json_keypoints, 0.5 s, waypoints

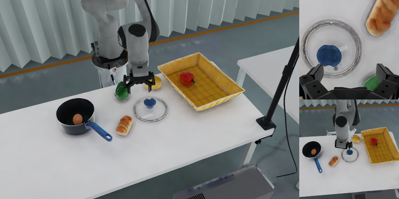R 523 -35 135, 0 0 -100, -29 -96 0, 85. Camera 1455 -422 1050, -65 31 -69, 43 90 0
{"arm": {"points": [523.2, -35.6, 255.0, 538.2, 14.8, 135.0, 507.7, -85.7, 134.9]}}

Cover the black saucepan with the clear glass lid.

{"arm": {"points": [534.3, 14.2, 252.6, 549.3, 64.1, 132.4, 518.1, -36.2, 132.8]}}
